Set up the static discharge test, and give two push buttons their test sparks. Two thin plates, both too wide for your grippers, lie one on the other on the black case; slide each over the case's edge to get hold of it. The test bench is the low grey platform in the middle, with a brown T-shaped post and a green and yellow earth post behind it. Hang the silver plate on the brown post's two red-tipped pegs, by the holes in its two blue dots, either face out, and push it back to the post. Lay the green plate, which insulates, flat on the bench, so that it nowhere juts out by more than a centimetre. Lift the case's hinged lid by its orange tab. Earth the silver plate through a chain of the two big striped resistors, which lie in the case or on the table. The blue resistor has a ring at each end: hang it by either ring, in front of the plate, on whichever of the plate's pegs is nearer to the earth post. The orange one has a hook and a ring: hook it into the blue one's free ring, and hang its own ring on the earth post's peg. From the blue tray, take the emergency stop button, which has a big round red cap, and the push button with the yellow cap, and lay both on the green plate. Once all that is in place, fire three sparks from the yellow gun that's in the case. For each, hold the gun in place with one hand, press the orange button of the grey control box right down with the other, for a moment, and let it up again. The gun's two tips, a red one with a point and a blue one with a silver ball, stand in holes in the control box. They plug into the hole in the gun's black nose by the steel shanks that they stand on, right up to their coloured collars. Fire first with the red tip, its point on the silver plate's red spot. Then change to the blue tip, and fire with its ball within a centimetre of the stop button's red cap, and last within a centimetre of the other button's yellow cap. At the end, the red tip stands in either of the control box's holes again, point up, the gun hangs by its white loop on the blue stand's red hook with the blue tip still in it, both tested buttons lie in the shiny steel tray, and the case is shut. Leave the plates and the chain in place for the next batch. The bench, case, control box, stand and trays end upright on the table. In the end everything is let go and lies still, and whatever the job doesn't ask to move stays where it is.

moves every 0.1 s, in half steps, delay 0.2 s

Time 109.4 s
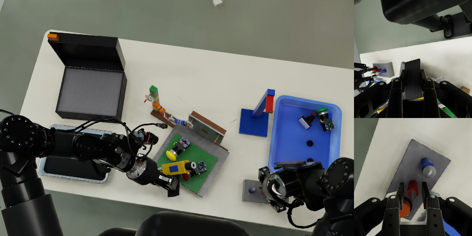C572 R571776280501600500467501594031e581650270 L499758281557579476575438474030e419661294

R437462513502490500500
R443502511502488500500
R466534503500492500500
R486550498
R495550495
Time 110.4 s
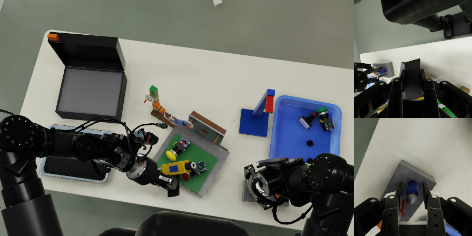C572 R561779282501600500462500592027e576653274 L499758281557579476575438474030e419661294

R502500498500500500483
R502500498500500500483
R502500500500500500483
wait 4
R500488500
R500474500
R498458500
R498450500
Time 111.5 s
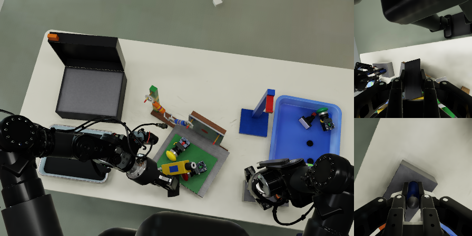C572 R561779281500600500462500592018e577653273 L499758281557579476575438474030e419661294

R481434509501496510490
R462422516501490522490
R434408530506484540490
R411402540510478553490
R404398545513478559490
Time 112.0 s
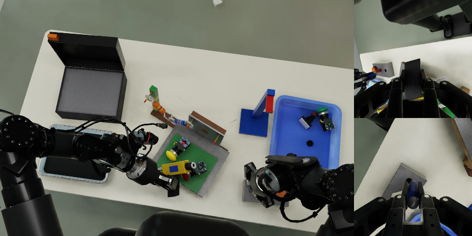C572 R555763282489599499457496590018e581642266 L499758281557579476575438474030e419661294

R405400542511480559490
R407402540513480557490
R409404540513480557490
R420442530510486541490
R432482520506492527490
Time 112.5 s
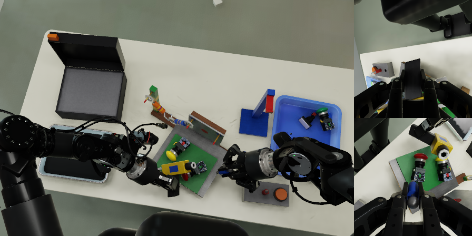C572 R530738291441581500450463578018e591640257 L499758281557579476575438474030e419661294

R462500502502494512490
R488502500
hold
hold
hold
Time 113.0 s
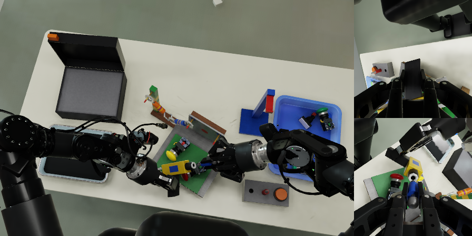C572 R520733295428570500453452574018e591644260 L499758281557579476575438474030e419661294

R492502499499498504490
R486506498497498507490
R485510496
R488510498
R490510499
R490510499
R491506497
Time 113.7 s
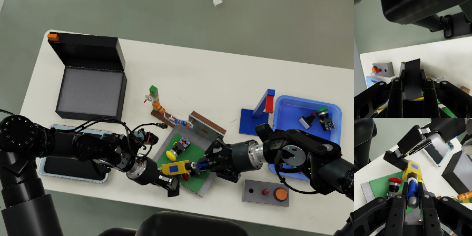C572 R517735295426568498453451574018e590646262 L499759281556579476575439474030e419661294

R493502497
R496498499
R496498499
R496498499
R496498499
R498498498
hold
R494504499
R488510500
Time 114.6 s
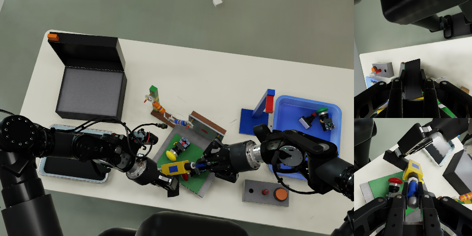C572 R516736295427568498453451574018e589647263 L499759281556579475575439474030e419661294

R488514498
R488514500
R494508499
R498504500
L504496499
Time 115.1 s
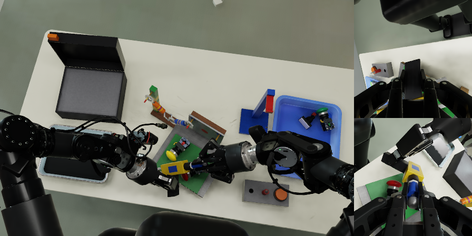C572 R514738295426567498454451574018e588648265 L498759281556579476575439474030e419661294

L504496499
L504496499
L504496499
L504496499
L504496499
L504496499
L504496499
L504496499
L504496499
L504496499
R504498499500500498517 L504496499
R508496499500500498517 L504496499
R528478500500500500514
R549462503 L494506499
R579462513497510496500 L494506499
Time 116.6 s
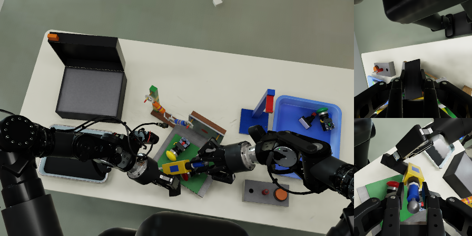C572 R514737294426567497453451574032e589647264 L500758281557578476574438474030e419661294

R602468517493516495500 L496504499
R616508507481530495490 L466524487495498509490
R621544496473542492490 L437544473490496518490
R618572476466548491487 L411562461486490526490
R611582469468548491492 L404566456482488529490
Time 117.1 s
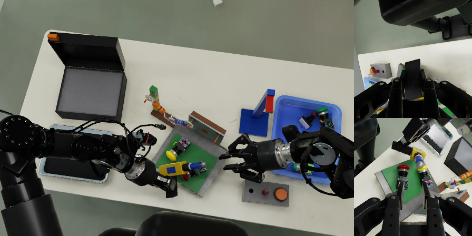C572 R535733295427569501464460584027e597644255 L495761279554580475577441476030e419662293

R603588460468548491490 L402568456478484532490
R601590459468548491494 L407568457479484534490
R601588457470548490485 L441552470484488529490
R605588456472548488487 L475532481489492520490
R603582458478546487500 L495514495495496509490
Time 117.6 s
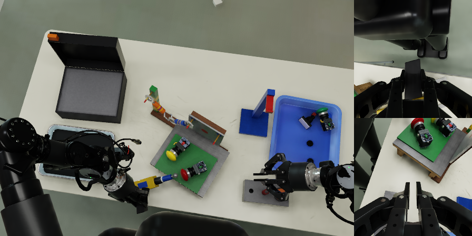C572 R561753287435575510501487599008e605651249 L472777269534587466592461494030e416667293

R600576463484542486500 L498506500
R567568472488526490500e505536509
R536564481493512495500e498542525
R513540490
R507518491
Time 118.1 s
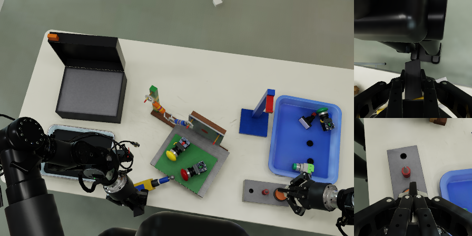C572 R581771281446582519532499595000e609659248 L471780268530588464594467498030e419669294

R503504495
R503502495
R503502495
R503502495
R503500495
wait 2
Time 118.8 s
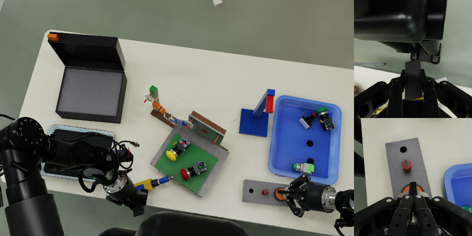C572 R582774280447583518532500595000e608662250 L471780268530588464594467498030e419669294

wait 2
L512496496500498500490
L523492494500494500490
L533488493500494500490
L532488495502494500490
R500512502 L520492497
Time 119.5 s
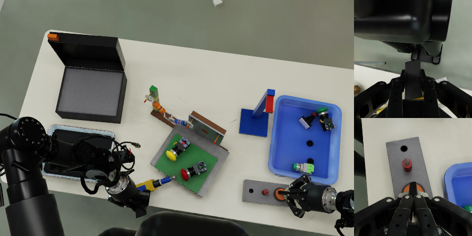C572 R582774279447583518532500595000e608662250 L473779267530588464595468501030e420669295

R500522502 L508496499
R500520502 L504500501
R500512500 L502498502
R498508502 L503498504
R498508502 L503498504
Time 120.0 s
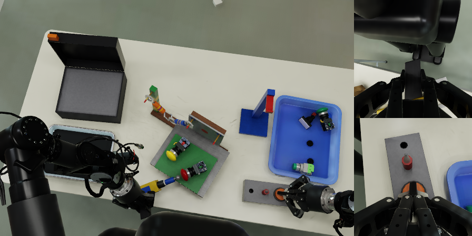C572 R582777279447583518532500595000e608665251 L476778266531588465595468503030e421669295

R498508502
R500508502
R500506502
R502506500
R502506500
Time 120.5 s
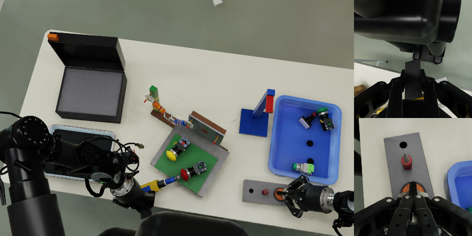C572 R582778279446582518532500595000e608665251 L476778266531588465595468503030e421669295

R502506500
R502506500
R502506500
R502506500
R502506500
R502506500
R502506500
R502506500
R502506500
R502506500
R502486500
R502468500
R502474502
R501490504
L475506494
L450514489498500502490
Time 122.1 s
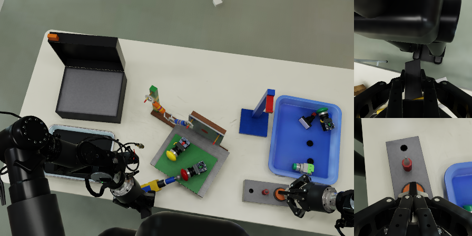C572 R582774279447583518532500595000e608662250 L476778267531588466595467503030e421668295

L428490509492490517490
L427460537490480528490
L464460556495484523490
L496476553498492516490
L506490527499498508490
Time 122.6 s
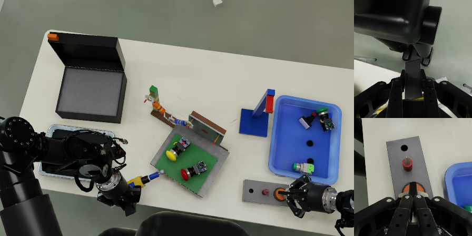C572 R582774279447583518532500595000e608662250 L464775270523590463597480512030e417663293

L503498510
hold
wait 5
L507498503498500500490
L515496506496502501490
L522496511
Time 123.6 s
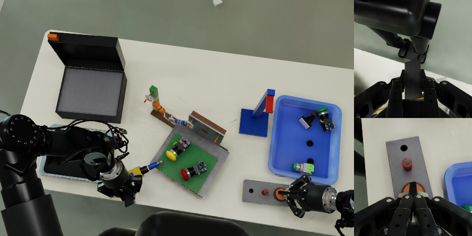C572 R582774279447583518532500595000e608662250 L464773275519591463598485515030e420660294

L524496513498502498490e540490510
R500510502 L515496508e535486507
R500522502 L503500506
R498520500
R498512498
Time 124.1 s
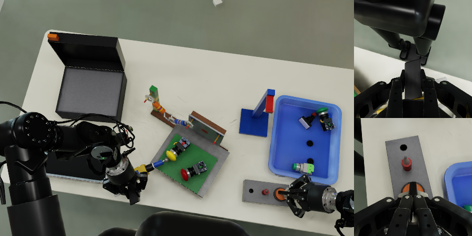C572 R583775279447583518532500595000e608663250 L468772277519590460598486514030e426659295

R500508500
R500508500 Le516490502
R500508500 Le518490501
R500508500
R500506500
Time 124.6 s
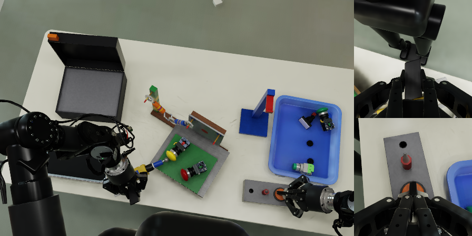C572 R582778279447583518532500595000e608665251 L468772277519590460598485514030e427658295

R502506498
R502506498
R502506498
R502506498
R502506498
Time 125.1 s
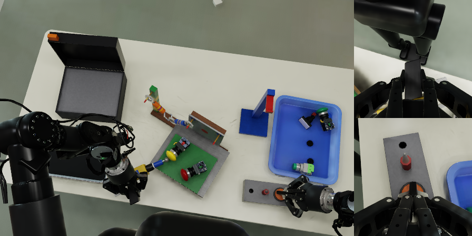C572 R582778280446582519532500595000e608665251 L468772277519590460598485514030e428658295

R502506498
R502506498
R502506498
R502506498
R502506498
R502506498
R502506498
R502482498
R502458498
R493434505502500502514
R482422513509502507506
R448422528525504520506 L491486495500488498490
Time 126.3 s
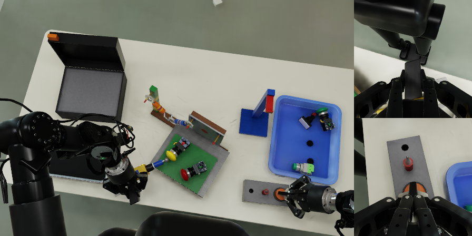C572 R582773279447583518532500595001e609662249 L468772277519590460598485514030e428657295

R421426538537508533500 L484474488497476496490
R409430538542508538508 L523436507493452493490
R414436531540508539506 L571404528490434487490
R417440527540508537511e522546472 L594392545487432482490
R418444522542508536509e519560477 L594394545481436481490
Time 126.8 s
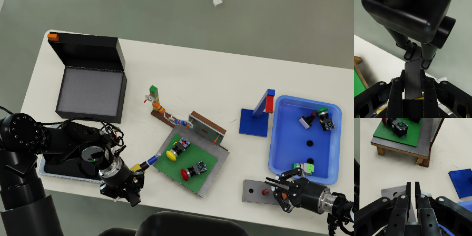C572 R566754287431560541538482591011e612658240 L471763276532587462590484539030e422652292

R424446519544510536514 L596400546475440480490
R425452515542510534510 L596402544470442476490
R425450511541512532516 L598406546464444473490
R427448509539514533511e502608469 L598408546459448472490e507502503
R427440509538516535521e496630432 L600412544453452473490e514510512
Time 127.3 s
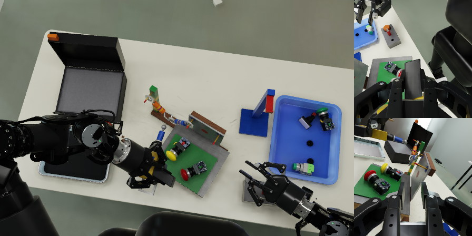C572 R546737295423515562553459575030e615674236 L496736287567569472550487586030e417645287

R431436510538520537516 L601414540451456473490
R441446511529520530510e467624440 L601412538446460474490
R454462515515516522500e465590467 L598412536442464476490
R473482508506506511500 L581426528451476481490
R488494502 L562444521459486486490e509538517
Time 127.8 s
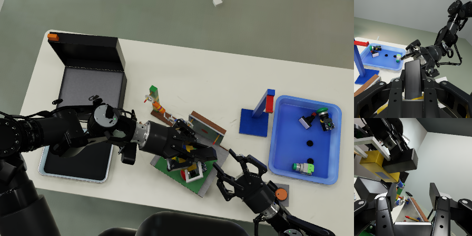C572 R529721299433474570572454552054e612700226 L523712298591539482509523597030e419648289

L530472512479492493490e498530510
Re496508486 L507492505493496497490
Re496508486
hold
hold
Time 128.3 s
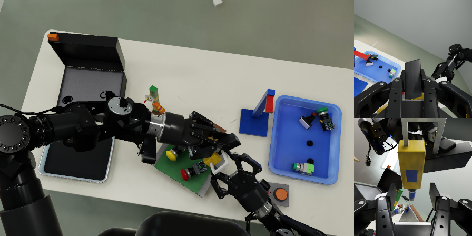C572 R526719299435471570574456550054e610705224 L533703302595527484502544590030e422653292

hold
hold
hold
hold
hold
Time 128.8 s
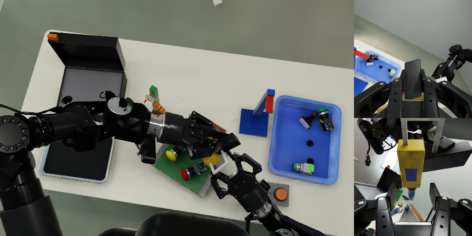C572 R526720299435471570575456550054e609706223 L533703302595527484502544590030e421653292

hold
R487496510
R477490522
R470484527503500504500
R470482527e475536498
R470486529e473538492
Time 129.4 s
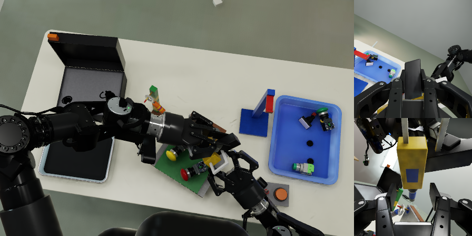C572 R524719302436471571575457550054e608708225 L533703302595527484502544590030e421653292

R474488528
R482494515498500502460
R493494505500500502460
R500498500500500500460
R498500500502500500464
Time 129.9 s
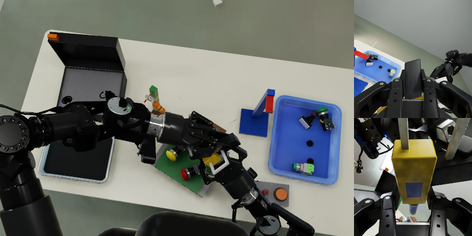C572 R518716308436470571576458550040e604714226 L533703302595527484502544590030e421653292

R498500500502500500464
R498500500500500500464
hold
hold
hold
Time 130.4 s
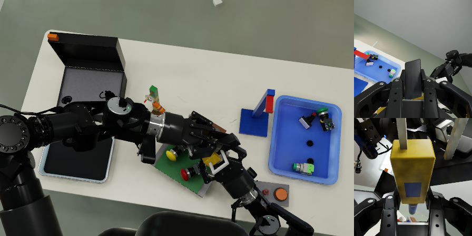C572 R518716308436469571576458550037e604714226 L533703302595527484502544590030e421653292

hold
L502500500500502500514
L502500500500502500510
L481480511500500500508
R502496500e493514479 L459462524
R502496500e490516475 L423482542496488513500e429496468
L397514554491476524500e415502456
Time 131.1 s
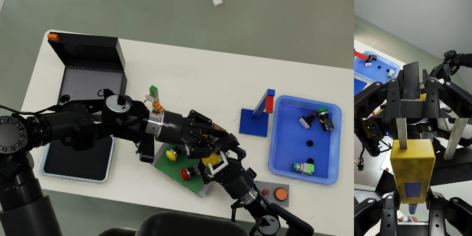C572 R517716308436470570575457550037e604714226 L531700302595527483504545589039e419652291

R533504529488516502490 L390558551490468528508
R565508559478534503490 L399588539492464529508
R586524562467542507490e494510460 L416614523497466531517
R593540553459542512490e489516453 L431626514500468530513
R594560536454542517490 L454636503505470532508
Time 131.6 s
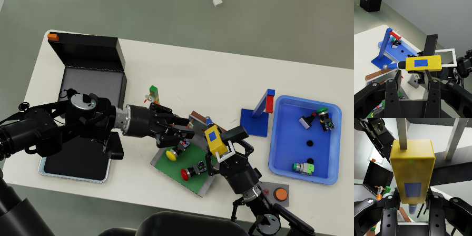C572 R526718316449477583584464542037e603715222 L508711313589546503473547584048e405652283

R593570527452540517490 L471640496507470533500e514544526
R585582516450538518490 L496642484509474533500e544560548
R585588512450538518490e464532463 L511644480509476533500
R574598511450536518490e449546469 L520622473506484529500
R570608510450536518490 L522598472506488523500
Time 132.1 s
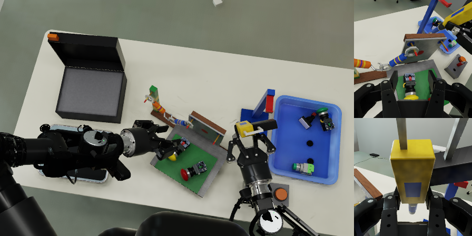C572 R550737324485514598598489517037e601718216 L499744317567567532438526574058e408660287

R552580527463526512490 L514554484504494514500
R537546547479518507490e450536532 L508522487
R519514536493510505490e462526516 L500504498
R506506511499504506490 L498504500
R504502499 L498504500
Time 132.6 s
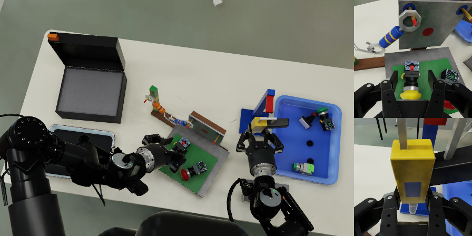C572 R563756331505545589600498496037e591726218 L503760313555573540430515569058e421670295

R504502499
R504502499
R504502497
R504502497
hold
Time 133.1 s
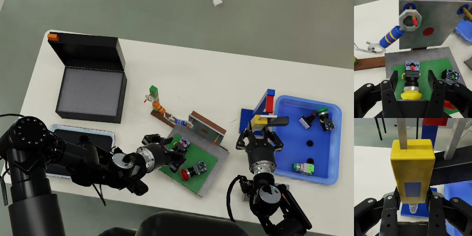C572 R563757331505545589600499495037e589727218 L503760314555574540430515569058e422670295

hold
hold
hold
R502498514500500502490
R504496526503502504490
R505496534
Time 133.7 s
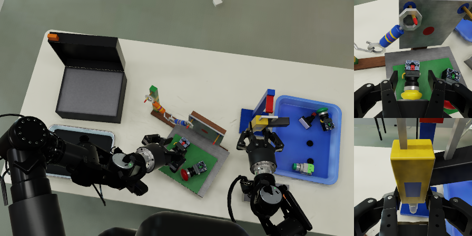C572 R563757332504545589600500495037e588728218 L503760313555574540430515569058e422671295

R503498536e477512522
R506498538e475512524
R505500536
R503512522
R501524510
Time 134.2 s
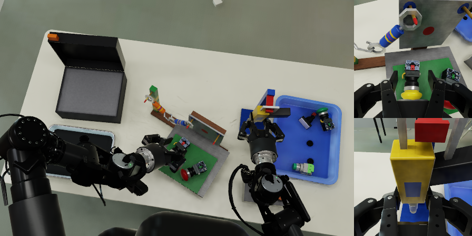C572 R565757340505544590600502494037e585729223 L503760313555574540430515570058e422671295

R500522500
R500508498
R500502500
hold
R500502500500500500524 L505510503
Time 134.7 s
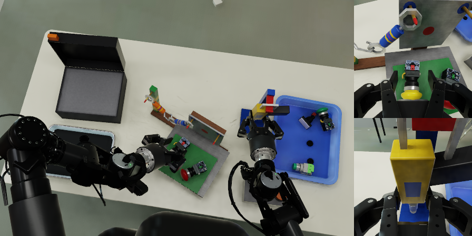C572 R565760341505544590600502494037e584730224 L503760313555574540430515570058e422671295

R498500500500500500524 L507522507
R499492480498500500520 L509528507
R498482458 L511528506
R503472439 L511526504
R505468428e504498431 L511526504e525508506
R543452439499494504500e534476432 L507516503500502498460e521498505
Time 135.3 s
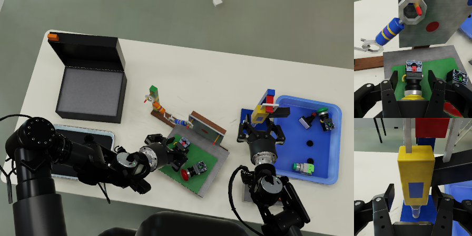C572 R564756337504544590600502494059e586729220 L504766315554574540430514570058e424674296

R576438454498488510500 L505504503500502500460
R602428463498486512500 L503496504500500500460
R600428463496482515500 L502496502500500500460
R584444469496486511500e582398464 L502498502500500500460
R569460478497494507500e563408474 L502498502500500500460
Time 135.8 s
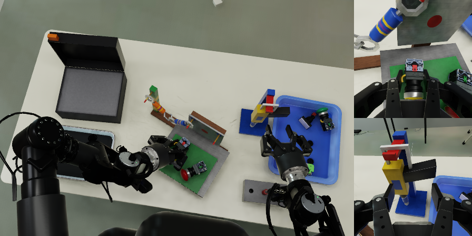C572 R577741324490544589599513504059e597719207 L505769315555574539430515570041e428675297

R540486486
R519500493 Le509492503
R502504498 Le509492503
hold
hold
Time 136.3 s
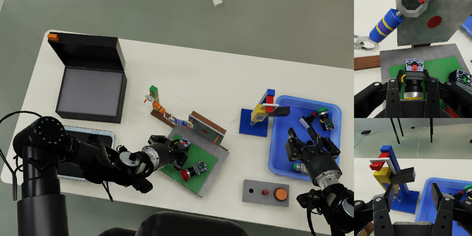C572 R588734321484545588598518509059e608705201 L506768316555574539430515570041e428674297

hold
hold
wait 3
L489472494
L478444485
L431462496500486502490
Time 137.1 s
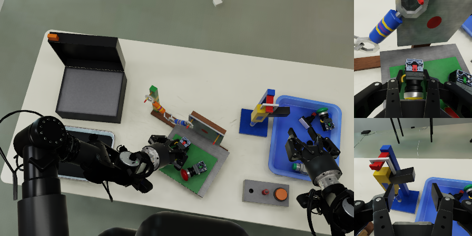C572 R588734321484545588598518509059e608705201 L505768315555574539430515570041e428673297

L392492508501474506490
L364520512499466508490
L360528513499464506490
L354534514499462506490
L354534512501464506490e447502471
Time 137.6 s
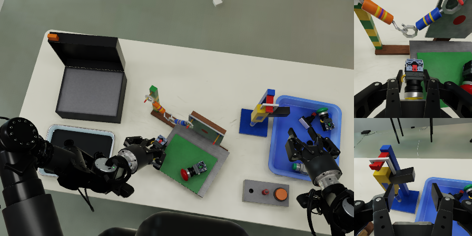C572 R588734321484545588598518509059e608705201 L484764316545575548419512557041e416668293

L356534511501464506490e451502471
L358532511501464506490
L356530511503464506490
L352530510503466506490
L352528508503468506490
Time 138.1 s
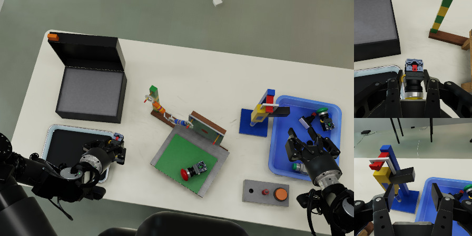C572 R588734321484545588598518509059e608705201 L449771320524576560405508529041e402669285

L347524507503466506490
L351518502501468506490
L354512499501472508490
L401528503501482506490
L445546508501490504490
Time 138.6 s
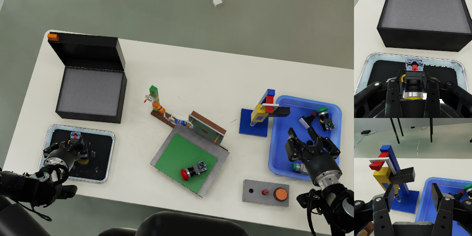C572 R588734321484545588598518509059e608705201 L413777323504575566400504502041e392670276

L484542504
L496532499
L501518496498500500517
L502506498498500500517e495506493
L500502498500498500515e493502491
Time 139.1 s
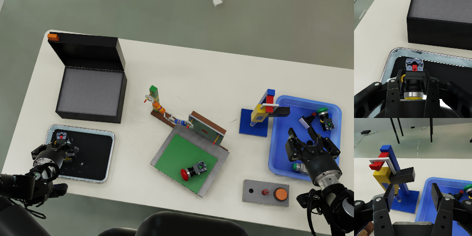C572 R588734321484545588598518509059e608705201 L403784324498574567400501496041e392675275

L495502495
L497504494
hold
hold
hold
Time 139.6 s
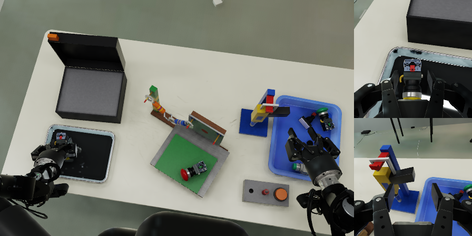C572 R588734321484545588598518509059e608705201 L403785324498574567400501495056e391675274

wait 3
L500470488
L500440476
L541432480498506498500
L585438487493512495500
L625452496493522493500
L635462498493526493500
L644468493491530493500
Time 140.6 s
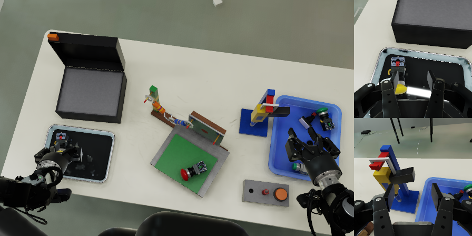C572 R588734321484545588598518509059e608705201 L414773318503578563400502502056e389666272

L646466490491532493500
L645468484493536493500
L645468482493538493500
L642470477493540495500
L644468475495544495500
